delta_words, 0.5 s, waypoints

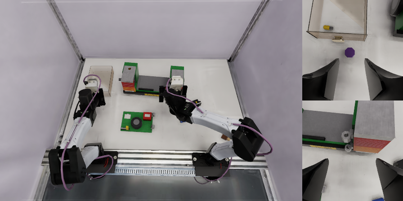R 109 781 496, -1 39 92, 100 -2 1, 89. L -313 829 501, -5 47 88, 100 0 6, 48. Camera 956, 0 87 50, 100 1 0

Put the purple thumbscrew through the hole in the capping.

R right 0 open 1 L left 6 down 29 near 4 tipnear 1 open 1
